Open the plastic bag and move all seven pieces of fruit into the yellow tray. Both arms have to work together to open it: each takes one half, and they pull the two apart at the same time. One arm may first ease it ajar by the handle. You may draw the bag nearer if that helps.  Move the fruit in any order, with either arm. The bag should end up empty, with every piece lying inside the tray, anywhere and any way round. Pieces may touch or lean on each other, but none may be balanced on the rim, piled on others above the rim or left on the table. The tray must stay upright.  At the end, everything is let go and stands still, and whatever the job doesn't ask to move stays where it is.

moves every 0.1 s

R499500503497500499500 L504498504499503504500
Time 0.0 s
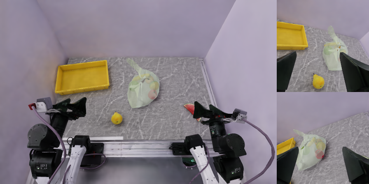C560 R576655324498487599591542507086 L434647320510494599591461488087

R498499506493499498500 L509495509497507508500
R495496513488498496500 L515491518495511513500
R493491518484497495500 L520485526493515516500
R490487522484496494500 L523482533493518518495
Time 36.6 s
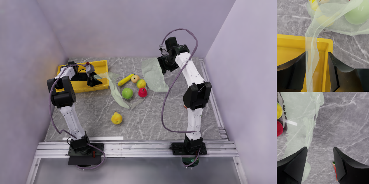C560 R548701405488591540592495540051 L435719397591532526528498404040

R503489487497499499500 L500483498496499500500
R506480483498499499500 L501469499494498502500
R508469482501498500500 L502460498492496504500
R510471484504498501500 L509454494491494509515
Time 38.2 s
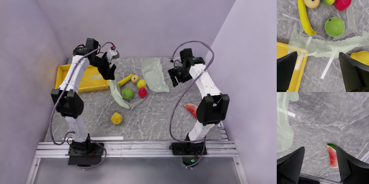C560 R565704382486593534589497545063 L461688386560576525546493411084

R522507485505494501500 L520519496501489515500
R520508485505493501505 L514525500501489513500
R520508485505492501505 L511530503502490512500
R522511482504492501500 L513533503502491511500
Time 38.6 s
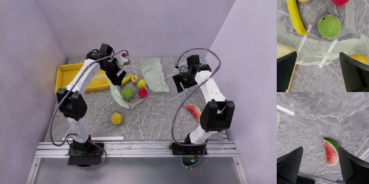C560 R573708374485593534587497548069 L468697382548585523551495414085

R516507488504494501500 L508523505503492508500
R517508487504493501505 L511524504503493508500
R519510485504493501505 L512529504502494508500
R524515478503492501500 L515539500500494509500
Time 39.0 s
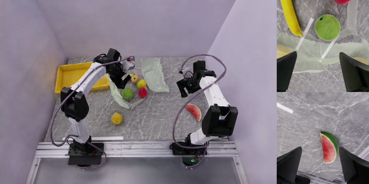C560 R579712368483593533586497551073 L473704380540588524554498416085

R519510483502494501500 L511535501500495508500
R518510484503492501505 L511534501499496507500
R519511483503492501505 L508531502499497506500
R524517475502492501500 L510531500498498506500
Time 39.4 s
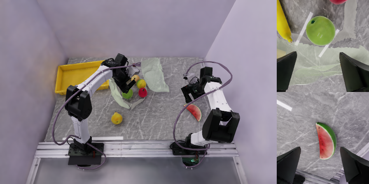C560 R587716361482593532584498554078 L477711377534592521555499417085

R519512480502493501500 L506527500499498505500
R517511483502493501505 L504521501500499503500
R515510485502493501505 L500514504
R517513482502494501500 L498509507502498501500
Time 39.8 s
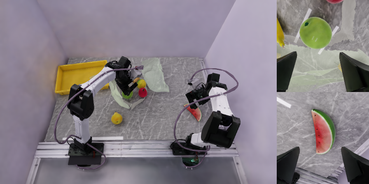C560 R594720354482593531583498556082 L480715376532593518554498416085

R516512483501495501500 L498508507502498501500
R510508489502495501500 L498508506502498501500
R507506492502496502500 L498508505
R505506493502497502500 L498507503
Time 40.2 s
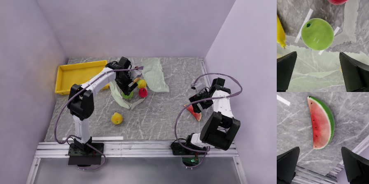C560 R598723350482594530582498557082 L479717377531593520555499417085

R504505493501499502500 L499504503
R503504494 L500501502
R503504495501500503500
R503504494
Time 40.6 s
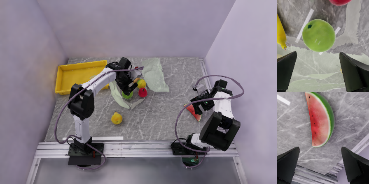C560 R600724348482594530583498556082 L479717377531593521556500417085

R503505493
R501505495501499503500
R499503497
R497501499
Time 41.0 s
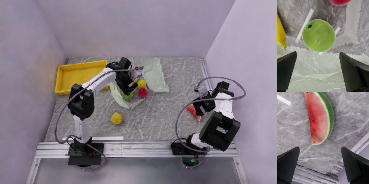C560 R602725346482594530583499555082 L479717377531593521556500417085

R496501500
R496501500
R496501500
R497501500
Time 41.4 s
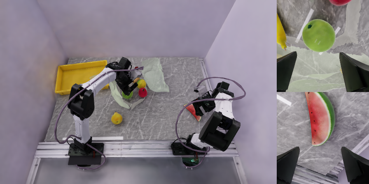C560 R601725346480593530583499556082 L479717377531593521556500417085

hold
hold
hold
hold
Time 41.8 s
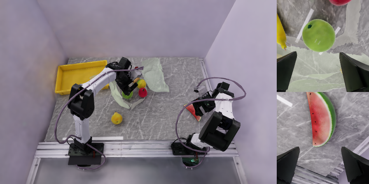C560 R601725346479593531583500556082 L479718377531593521556500417085

hold
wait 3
R502509509502502498500 L503509506502500499500
R503517519504502497500 L506518512504500498500
R500530524503502498500 L508532513503500498500
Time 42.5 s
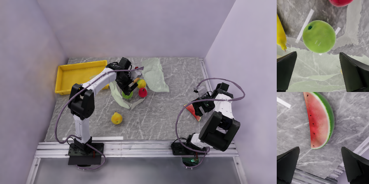C560 R601727348480592533583498556082 L480719378531593521556501417085

R497538526502502498500 L508544511
R497531520 L507535508
R498526514500503499500 L506529506
R500520512500503498500 L507521506503500498500
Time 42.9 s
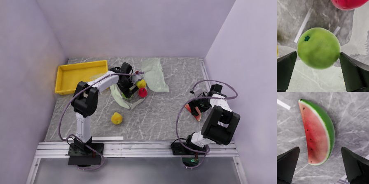C560 R599736352479592534582497557082 L480730379530593520556500417085

R498522508498502499500 L506520504502500499500
R493526502495501500500 L505524501
R496519500495502500494 L504519499500500500494
R499512501496502499494 L503513498500501500494
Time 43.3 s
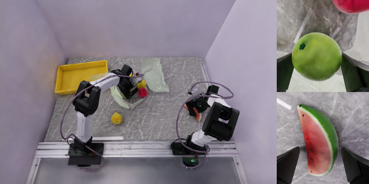C560 R597742353478592532582499557079 L481736379530593520556499417083

R501506502498502499488 L504505500501501499488
R501505501498502499488 L505502501502501499488
R501504500497502499488 L505503501502501499488
R500505499497502499488 L504503500502501499488
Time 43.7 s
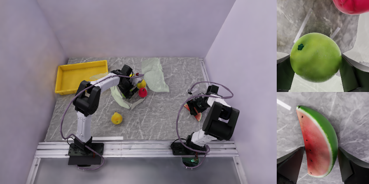C560 R598742354478592533582499557065 L481736380530593520556499417077

R500504499497502499488 L503503500501501500488
R500504499497502499494 L502503499500500500494
R500504499497501499494 L501502499500500500494
R498497495496501500494 L498496495498500501494
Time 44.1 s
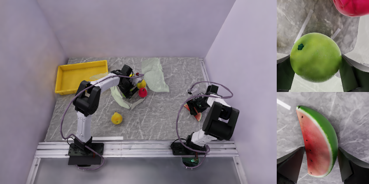C560 R598742354479592533583499556065 L481736380531593521557500418076

R496491490494501501504 L496490491497500502504
R496477490494501501500 L496476491497500502500
R497463490494501501500 L496462490496500502500
R501455499499501499500 L498453495499500501500
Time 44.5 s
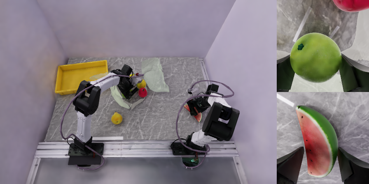C560 R597738352478593529583502556065 L480734379529594518557498418076

R504453507503500498500 L503445503503500499500
R502467504 L503453504504500498500
R500481500 L502462501504500498500
R499489497 L500470499503500499500
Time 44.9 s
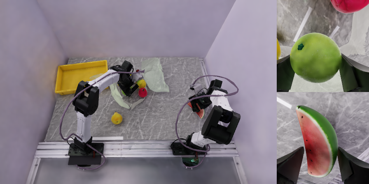C560 R598730353479593531583500556065 L481728380530594518557498418076

R500491498 L500474499
R501490500 L501474500503500499500
R501490501 L501474501503500498500
R501491502 L502475502504500498500
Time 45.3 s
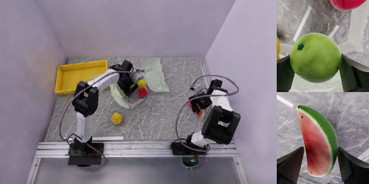C560 R597729353479593530583501556065 L481725379530594518556498417076

R501493502 L501480502504500498500
R501496501 L500490501
hold
L500507500
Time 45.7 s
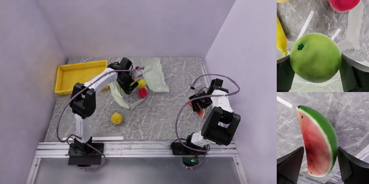C560 R598728353479593531583500556065 L481720380532592522556500417076

L500508500
L500507500
L500507500
L500507500
L500507500
L500507500
L500507500
L500506500
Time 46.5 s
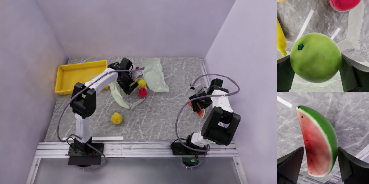C560 R598728353479593531583500556065 L481721380531593521556500417076

L500503500
hold
hold
hold
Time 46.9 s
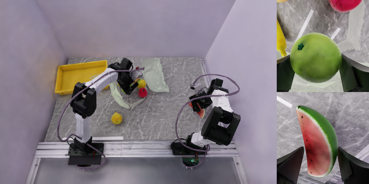C560 R598728353479593531583500556065 L481721380531593521556500417076

hold
hold
hold
hold
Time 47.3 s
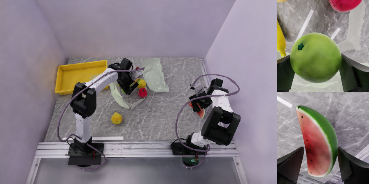C560 R598728353479593531583500556065 L481722380531593521556500417076

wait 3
R490495495499497501500 L497490495497500502500
R480490489497493501500 L494481490495500503500
R464479485496486501500 L494464489495500503500
R453469480496481501500 L495449491496500502500
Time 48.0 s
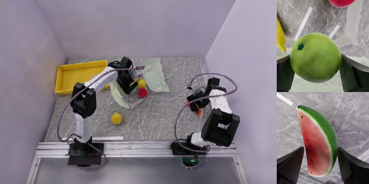C560 R591725353477593528578500563065 L480717378530594519556499417076

R447462479497478501500 L497442494498500501500
R447462478497478501500 L496443495498499501500
R450471479497479501500 L494451496499498500500
R453479480496481501500 L493458498499496499500
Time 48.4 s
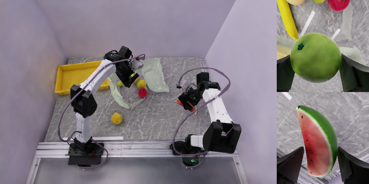C560 R575713351471592524559497581065 L481699380532592523557501418076

R464488482496485500500 L491469498498496499500
R468494485497488500500 L491467505502495497500
R470497488498489500500 L490464511505494495500
R468498490500488500500 L487459516507492493500
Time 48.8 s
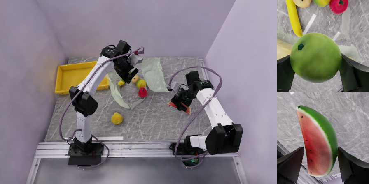C560 R563711348467593518544498590065 L481689382534590528560503420076

R464503492500486500500 L485455520510490490500
R463507494502486501500 L484455522511490489500
R465510497502487501500 L485460519510491489500
R466518498502487501500 L486454519513491488500
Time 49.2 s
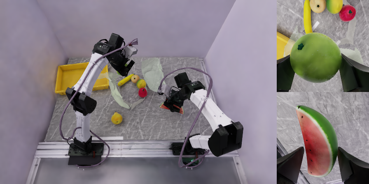C560 R550710346463592515527496596065 L476680388536585539568505427076

R466527496500487500500 L488449519515491486500
R465534494499487499500 L488446519517491485500
R464537494499486499500 L485438518519491485500
R465536495500487500500 L483433516520491485500
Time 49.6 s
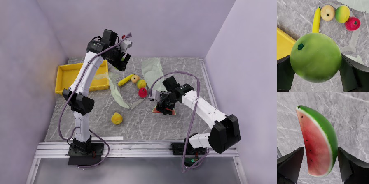C560 R538717344461592508510495599065 L472673394538578550575505434076

R465536496501487500500 L481432514520492485500
R476528497500491500500 L487443510517494488500
R480532497500493500500 L482447511516493488500
R483538497500494500500 L478447512516491488500
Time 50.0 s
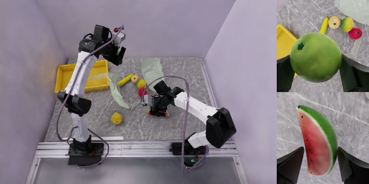C560 R529724343459591505498494600065 L468665398539570560581505441076

R482544494499494499500 L474447514516490487500
R490546490496495497500 L465456517512487488500
R499542490496498497500 L462467518509486488500
R506536491496501497500 L465477517506487489500
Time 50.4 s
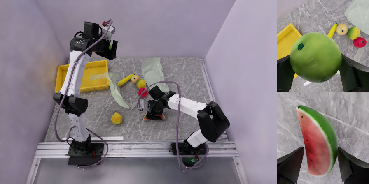C560 R525736341461592500492497600065 L457660403535564568589502454076

R507526492497501497500 L468492516501488491500
R506517494497501498500 L472506514497489493500
R505511495 L474518514494490494500
R506510494498501498500 L482517512494493496500
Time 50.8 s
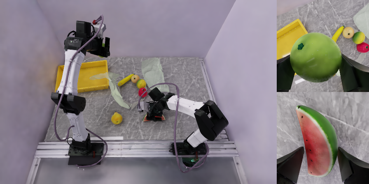C560 R526739340461592500492497600065 L448662406529565570594496465076

R506510493497501498520 L482526511492494496500
R507510493497501498520 L482530510490494497500
R506510493497501498517 L478534508488493497500
R505507495498501498500 L482526506491494497500
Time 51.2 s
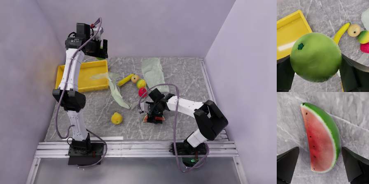C560 R527741339463593498493499600084 L443672409526572565596491472076

R503504498 L481529505490494497500
L481528503491493497500
L478532504489492497500
L475541505488491497500
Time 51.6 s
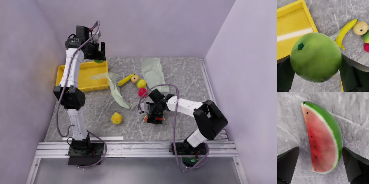C560 R527741339463593498493499600084 L438680410523577559597487480076

L475545506488491497500
L475545504488491497500
L478541507492492497500
L479540510495493497500
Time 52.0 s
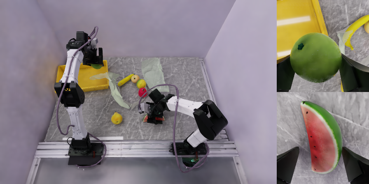C560 R527741339463593498493499600084 L432695410520585549598483490076

L480542511496493498500
L485528511498495498500
L489528513501497498500
L491530513503498499500
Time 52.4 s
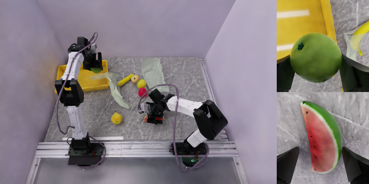C560 R527741339463593498493499600084 L429707411519587545598481496076

L492533512503498499500
L493533511504498499500
L493526514506498499500
L493526513506499499500
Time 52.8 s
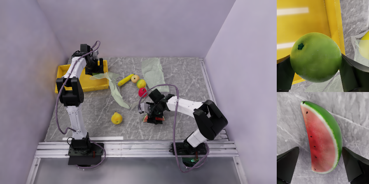C560 R527741339463593498493499600084 L428720411519588543598481497076

L494520512505499499500
L494515511504499499500
L494513508
L495513504501499499500
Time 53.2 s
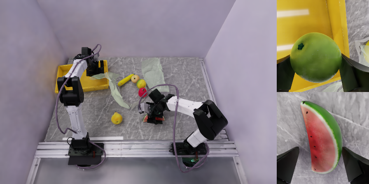C560 R527741339463593498493499600084 L428726412519588544598481497076

L495513501
L495510502500499499500
L495510502
L495509501499499499500
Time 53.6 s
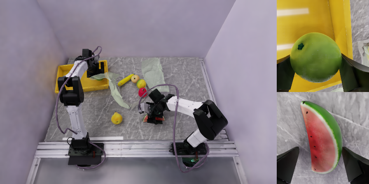C560 R527741339463593498493499600084 L428729411519588544598481497076

L495511500
L495508501
L495506501500499499514
L495503502500499499511
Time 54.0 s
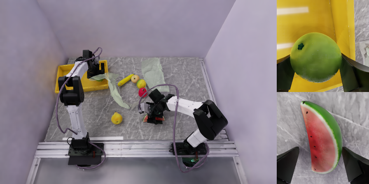C560 R527741339463593498493499600084 L428731411519589543598481497081

L495502502500499499509
L495502502
L495502502
L496501502
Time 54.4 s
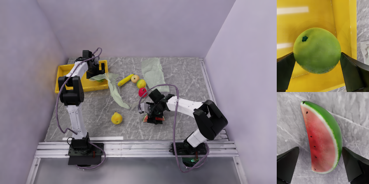C560 R527741339463593498493499600084 L428731411519589542598481498086

L497500502
L499498502
L501497502
L502497502
L501497502
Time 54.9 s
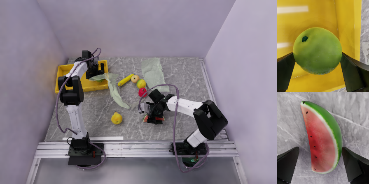C560 R527741339463593498493499600084 L427732411519589542598480499086

L501497502
L501497502
L500497502
L500497502
L500498502
L500498501
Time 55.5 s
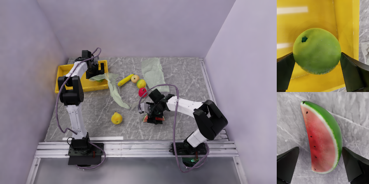C560 R527741339463593498493499600084 L427731411519588542598480498086

hold
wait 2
R505492495498500499500 L500492495498501500500
R509484491496500497500 L501484491496501500500
R512468491496501498500 L501469488495501500500
